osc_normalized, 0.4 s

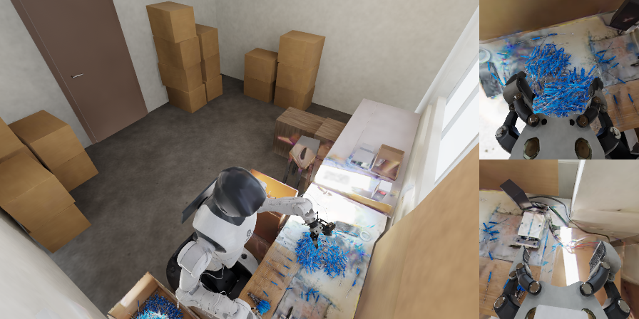R 463 -249 195, 82 12 -57, 14 -99 0, 120. L 451 347 199, 76 -21 -61, -25 -97 3, 109. Camera 426 -495 1540, -41 59 -69, 82 58 0

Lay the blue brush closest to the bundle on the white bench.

[0.000, 0.000, 0.000, 0.000, 0.000, 0.000, -1.00, -0.167, -0.338, 0.042, 0.116, 0.536, 0.080, 0.39]
